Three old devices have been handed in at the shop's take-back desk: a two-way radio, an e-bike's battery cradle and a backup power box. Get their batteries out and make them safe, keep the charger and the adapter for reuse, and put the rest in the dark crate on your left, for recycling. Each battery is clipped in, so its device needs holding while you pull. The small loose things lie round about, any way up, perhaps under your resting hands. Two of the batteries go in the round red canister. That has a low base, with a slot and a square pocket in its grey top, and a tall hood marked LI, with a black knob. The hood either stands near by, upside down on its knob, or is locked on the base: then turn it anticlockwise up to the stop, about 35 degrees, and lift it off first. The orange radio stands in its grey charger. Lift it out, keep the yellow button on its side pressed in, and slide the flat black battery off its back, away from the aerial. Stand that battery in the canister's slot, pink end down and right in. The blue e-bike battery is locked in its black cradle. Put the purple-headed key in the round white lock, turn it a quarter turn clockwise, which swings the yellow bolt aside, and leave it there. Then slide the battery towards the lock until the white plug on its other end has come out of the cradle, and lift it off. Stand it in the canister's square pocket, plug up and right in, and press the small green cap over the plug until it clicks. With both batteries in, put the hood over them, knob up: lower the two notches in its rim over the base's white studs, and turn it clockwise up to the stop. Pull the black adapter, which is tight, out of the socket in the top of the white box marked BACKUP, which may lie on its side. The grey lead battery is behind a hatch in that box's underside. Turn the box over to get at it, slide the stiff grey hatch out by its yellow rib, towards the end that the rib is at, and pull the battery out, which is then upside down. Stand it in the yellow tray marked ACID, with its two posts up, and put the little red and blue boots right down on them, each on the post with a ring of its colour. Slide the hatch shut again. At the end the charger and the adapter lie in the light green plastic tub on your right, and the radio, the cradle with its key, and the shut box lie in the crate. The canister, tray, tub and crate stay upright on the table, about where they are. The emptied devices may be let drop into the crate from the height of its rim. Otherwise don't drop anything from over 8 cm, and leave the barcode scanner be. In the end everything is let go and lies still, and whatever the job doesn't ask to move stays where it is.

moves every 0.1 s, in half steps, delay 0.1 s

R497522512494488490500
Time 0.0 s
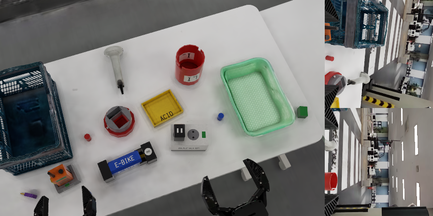C569 R536714298460489591592501540102e596680182 L435739285482524595596485522102e454696143

R495544525488474481500
R499550535489470477500e593496573
R497546534489470477500e587496578
R495550534489470477500
R495548534488470479500
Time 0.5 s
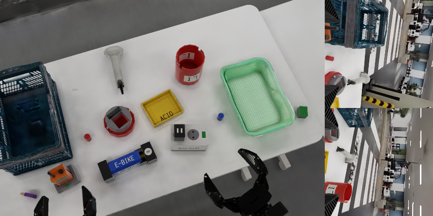C569 R535728305439509578578492562102e611679195 L435739285482524595596485522102e454696143

R499550535488470479500
R499552535489470477500
R499552535489470477500
R498550536489470477500
R500552537489470477500
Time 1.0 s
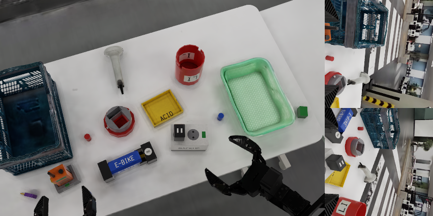C569 R534741312423531557556488582102e622679215 L435739285482524595596485522102e454696143

R500550537489470477500
R498552536487470477500
R496552536487470477500
R498552536489470477500
R498552536488472479500
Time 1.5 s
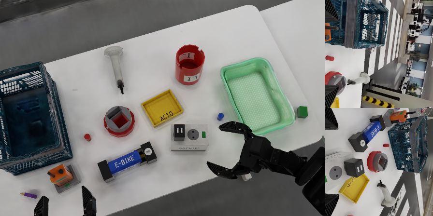C569 R533755320420552529528490595102e625680238 L435739285482524595596485522102e454696143

R499548535488474479500
R498540528490478481500
R498532526493482486500
R501518516497490493500
R499514514497492495500
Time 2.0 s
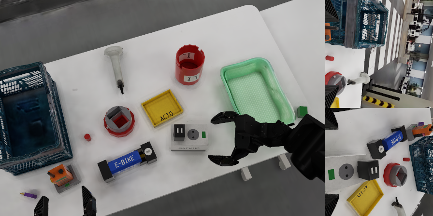C569 R533764326424564511510495599102e621684253 L435739285482524595596485522102e454696143

R498518508495490493500
R499518514497492493500
R497514512497494495500
R498514508495494495500
R498514508497494493500
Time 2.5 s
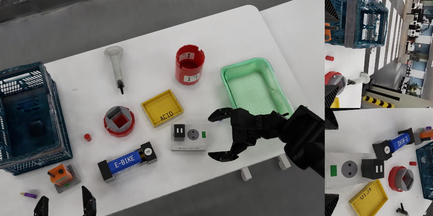C569 R533768328427568503502499600102e617687258 L435739285482524595596485522102e454696143

R500514510497494493500
R499510506497494497500
R499504506
hold
hold
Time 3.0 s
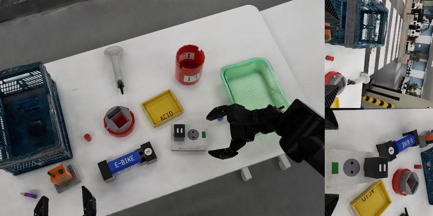C569 R533770329429570499499500600102e614689261 L435739285482524595596485522102e454696143

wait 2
R487522512
R475542523
R464548515
R466538507
R471530502
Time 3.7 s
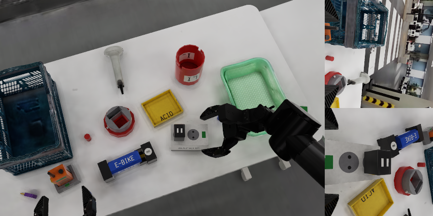C569 R527778332429570499498500600102e607695263 L435739285482524595596485522102e454696143

R477524503
R481518502
R484514501
R487512501
R489512502
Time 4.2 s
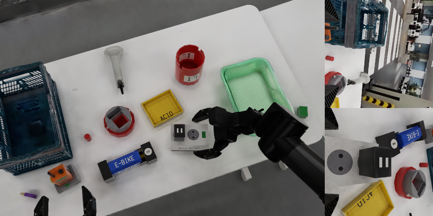C569 R522783332429570499498501600102e603698264 L435739285482524595596485522102e454696143

R489512502
R489510502
R489510502
R493506503
R498502502502502500460
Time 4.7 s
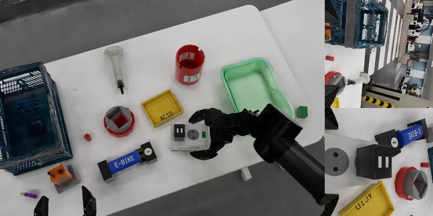C569 R520785332429570498498501600102e600700265 L435739285482524595596485522102e454696143

R500500502502502498460
R500500498500500500460
R504500501500500500460
R504502501500500500460
R504502501500500498460
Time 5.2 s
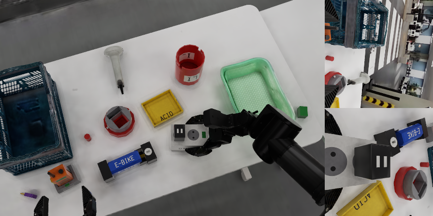C569 R519785332429570499499500600072e600700265 L435739285482524595596485522102e454696143

R504500501500502498460
hold
hold
hold
hold
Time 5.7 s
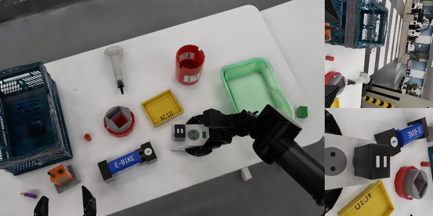C569 R519785332429571500499500600072e601699264 L435739285482524595596485522102e453696142

R500470500 L498490500495500487500
R500440500 L497480497491502474500
R491440504 L496474499496502481500e457488491
R476440499510494508490 L494476499494502480500e450488493
R474442488516492510490 L498476498490504471500
R465446482528490512490 L496468499490502469500
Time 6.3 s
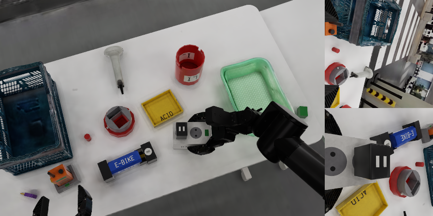C569 R520775330429571502498495600072e607696262 L435735285491535593590463523102e447694141

R459458481536490514490 L496472501490502469500
R459470471536488514490 L501476504490502469500e467508511
R461470471534488513490 L501478504490502469500e464510517
R460466475536488514490 L509486506490502469500
R460466475536488514490 L510490508490502471500
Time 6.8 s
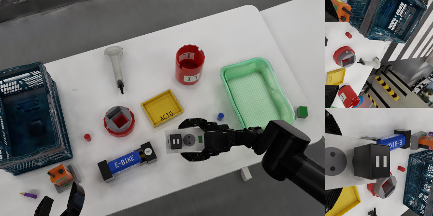C569 R512769325423561517491463593072e611694255 L438730285506545589575439526102e441696144

R459466473536488514490 L516498510488502469500
R459468471534488513490 L518502510489502467500
R458468468534488515490 L524506511489502467500
R455466470535488516490 L528508512488502469500
R457468470534488513490 L536512514489504467500
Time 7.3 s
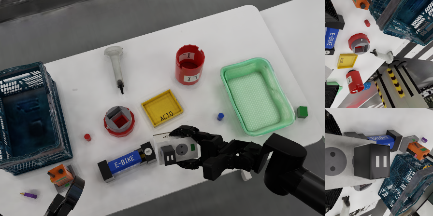C569 R505763319415547526487435575072e612695251 L445731287522550584554422532102e437701151

R459468473534488513490 L540514513489504465500
R459466473534488515490 L542520513489502467500
R461468473534490515490 L548522514489502467500
R473478482520494511490 L555526518489502465500
R483484492505498507490 L557530520487502465500
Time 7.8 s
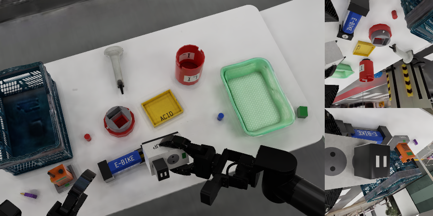C569 R498759313410532529487416553072e611697248 L457735290540548578529413539102e436706158

R490486500 L561534519487502465500
R489484502 L563534522489502467500
R490482500 L542524513492502480500e497510522
R490482500 L542524513494502480500e493508521
R492486500 L548528516492502478500
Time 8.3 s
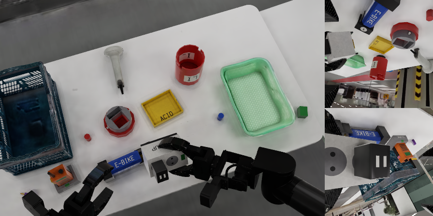C569 R497758313410531529488416553072e611697248 L469741295552543574508411546102e438710165

R496492501 L550530515492502478500
R497494503 L527516510497502487500
R497496503 L523514507496502489500
R498496502 L525512507496502489500
L527512506496502489500e489502512
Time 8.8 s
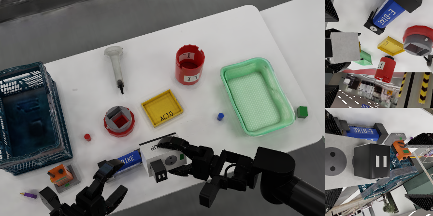C569 R497757313409530529489416553072e610698248 L478747297559539571497414550102e438712170

L521510507498500491500e484500509
L517512506497500493500
L516508503497502493500
L513506505497500493500
L513506505
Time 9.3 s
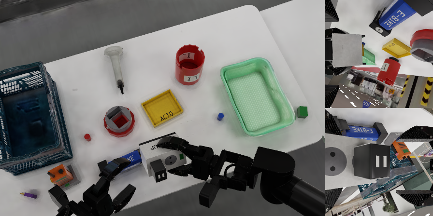C569 R496757313409530529489416553072e610698248 L482749298561537570491415552102e437713172

L516508503499500494500e490500508
L507504504e484498507
L504504501
hold
hold
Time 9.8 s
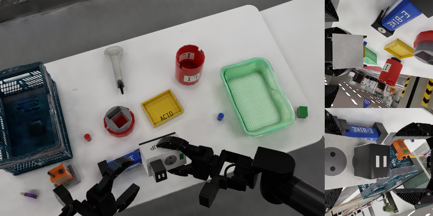C569 R496757313409530529489416553072e610698248 L483750299562535570489415552102e437713174

hold
L517512516498502500500
L536522530
L528516522
L524512522
L523516525498500502500e494506529
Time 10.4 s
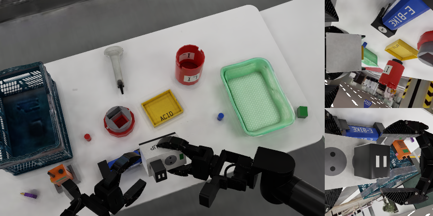C569 R496757313409530529489416553072e610698248 L488753304563536569489416553102e438715179

L529514527e489504530
L522512519
L517510514
L514508513
L512506513
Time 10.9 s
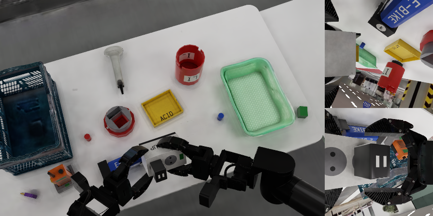C569 R496757313409530529489416553072e610698248 L494756309563537569490416554102e438716184

L510506512e486500515
L510506510e482498517
L512506509
L511504506
L505502505500500500460
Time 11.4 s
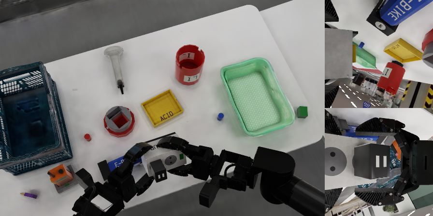C569 R496757313409530529489416553072e610698248 L496757311563537569490417554102e437716187

L502500502500500500460
L502500500500500500460
L500500500500500500460
L500500500500500500460
L500500500500500500460
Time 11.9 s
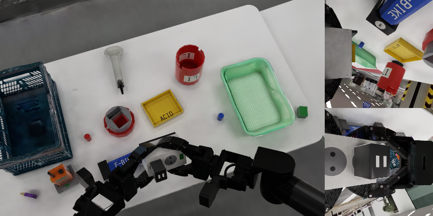C569 R497757313409530529489416553072e610698248 L496757311563537569490417554072e437716187

L500500500500500500460
hold
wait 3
R500500500500500500527
R500500500500500500527
R500500500500500500524
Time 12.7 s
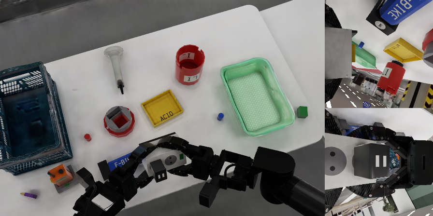C569 R496756313409529529490416553086e610698248 L496758311563537568490417555072e437716187

R504506501498500498512 L502494500
R504508499 L503492503
R502508498 L503492503
R502506500 L503492503
R502504500 L502492502
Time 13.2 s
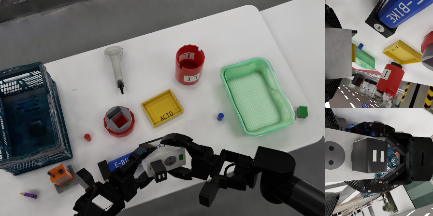C569 R496757313409530529489416553099e612696248 L496758311563537568490417555072e437716187

R527494489 L502494502
R553484481
R564480477
R562478477
R565478475 Le483496504
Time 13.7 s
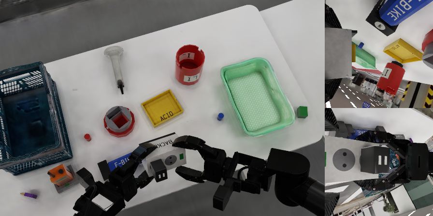C569 R508753310409530529489416553099e618689247 L496758311563537568490417554072e436716188

R562480477 Le478496506
R522484482502488490461 L485500503499510512490
R485484486504478480461 L472498508499518522490
R466476497507474479465 L460492516502518527490
R464474498506472481481 L464490517503518525490
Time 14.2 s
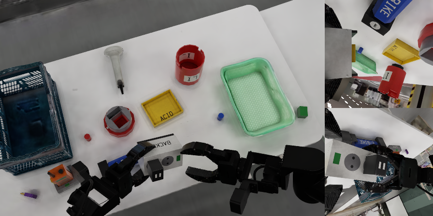C569 R512750306410541519473417549064e624680251 L492757313564545562505416555072e429714193

R464476496506472481495 L465494513500520527490
R464476496507472479500 L460496514500518527490
R464476496507472479500 L458496513500518527490
R462474496506472481500 L460498514498518528490
R460476495504474480500 L473498511499510516490
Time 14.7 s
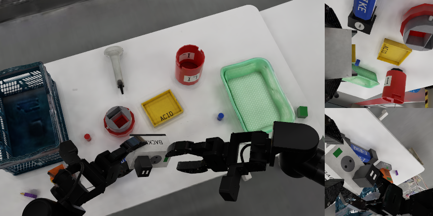C569 R505746305419558499445424535060e620681261 L484756315562560551535421551072e421711202

R460476495506474481500 L488498508
R460474495506472481500 L494506499
R462474496506472481500 L494506501
R462476498506472481500 L494504501
R462478496505472478500 L494502501
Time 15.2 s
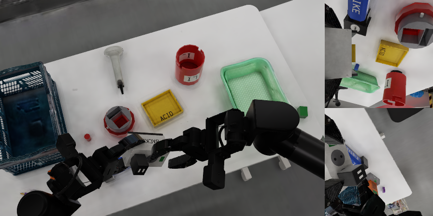C569 R497741303434574484425436516060e609687272 L483755315562561550537422550072e419710205

R474484498503484488500 L494502501
R477486501504486493500
R482492496503484486500
R474486496503484488500
R484490499501490494500
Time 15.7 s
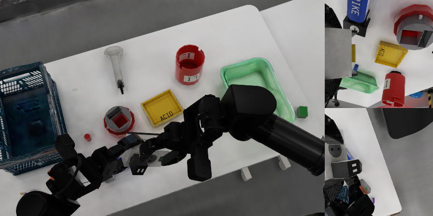C569 R491738303447582477416446503060e599690281 L482756316562561550536422551072e419710205

R488494499501492494500
R488494497502490492500
R485492495502488492500
R486492497502488492500
R484492497502488492500
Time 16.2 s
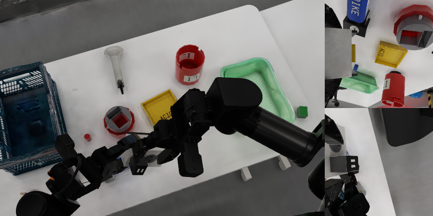C569 R489737303455585474412452495060e592691285 L482756316562561550536422551072e419710205

R488494497501492494500
R494498499
hold
hold
hold
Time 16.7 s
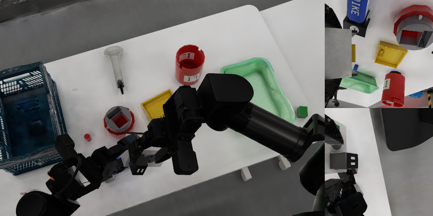C569 R487736302458587473411454492060e588691287 L482756316562561550536422551072e419710205

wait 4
R494514499
R488528499502502500500
R484538497
R484540490
R486534489
R490528490
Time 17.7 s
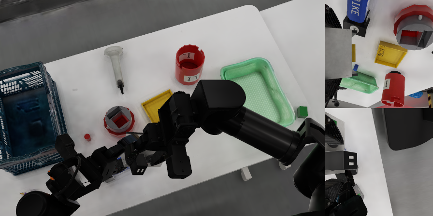C569 R483744302458587474411454492060e585693286 L482756316562561550536422551072e419710205

R491522492
R493520492
R495512495498500500460
R499506496498500500460
R500502498500500500460
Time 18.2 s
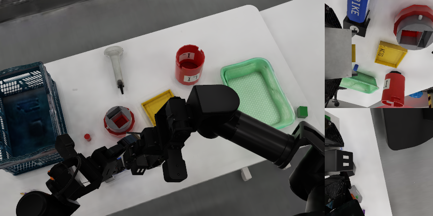C569 R482747301458587474411454492034e584695286 L482756316562561550536422551072e419710205

R500500500500500500467
R500500500500500500467
R500500498500500500467
R504496491
R506492481
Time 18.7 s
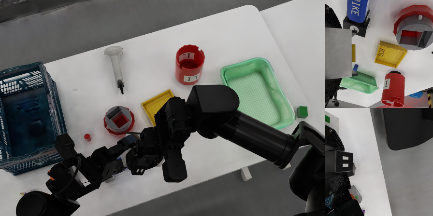C569 R482747301458587474411455492034e584695285 L482755315562561550536422550072e419710205

R508488473
R507486467 L495504505
R508488473 L498500502
R508490481
R507492485
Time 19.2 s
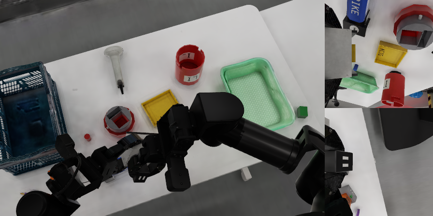C569 R484745294458587474411455492034e588695283 L482756316562561550536422551072e419710205

R506492489
R506492489
R504492489
R505494487
R504496493
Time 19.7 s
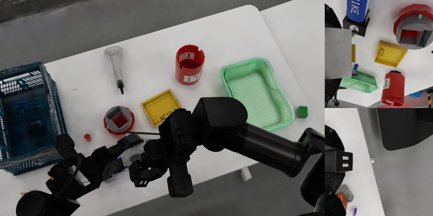C569 R485743291458587474411454492034e590695282 L482755316562561550536422550072e419710205

hold
hold
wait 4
R529500508503506497490
R558498515504514491490
R574498518504516489490
